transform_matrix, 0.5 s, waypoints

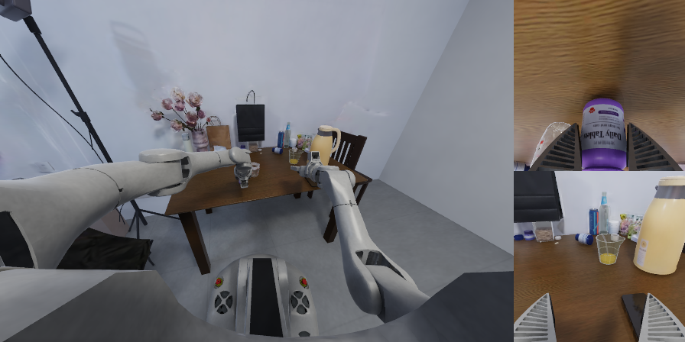R 522 -247 157, 92 -2 -39, -2 -100 1, 119. L 560 118 57, 69 10 -71, -13 99 0, 60. Base. Camera -239 26 575, 86 0 -50, 0 -100 0
right matrix: 0.392 -0.023 0.920 0.522 -0.004 -1.000 -0.024 -0.247 0.920 0.006 -0.392 0.157; gripper: 0.119
left matrix: -0.707 -0.135 0.694 0.560 -0.093 0.991 0.098 0.118 -0.701 0.004 -0.713 0.057; gripper: 0.060
base: 0.000 0.000 0.000

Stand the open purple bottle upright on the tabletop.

right matrix: 0.393 -0.023 0.919 0.522 -0.004 -1.000 -0.024 -0.247 0.920 0.006 -0.393 0.156
left matrix: -0.708 -0.132 0.694 0.559 -0.094 0.991 0.093 0.118 -0.700 0.001 -0.714 0.045; gripper: 0.052
base: 0.000 0.000 0.001
